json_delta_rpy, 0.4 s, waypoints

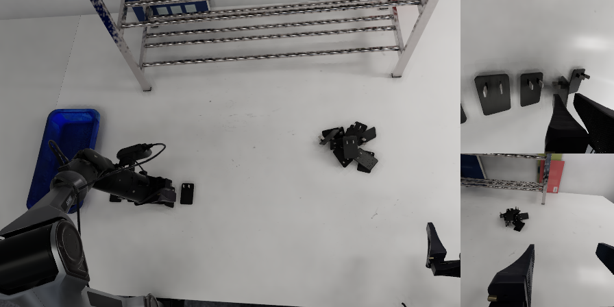R 171 -288 119, 92 6 -39, 9 -99 6, 100. L 253 289 30, 2 -43 -90, 3 -90 43, 26. Camera 22 20 823, 39 14 -91, 4 -99 -14

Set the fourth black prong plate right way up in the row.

{"left": {"position": {"x": 1.7, "y": -0.6, "z": -4.6}, "rotation": {"roll": 0.3, "pitch": 0.3, "yaw": -0.5}, "grip": 0.27}}
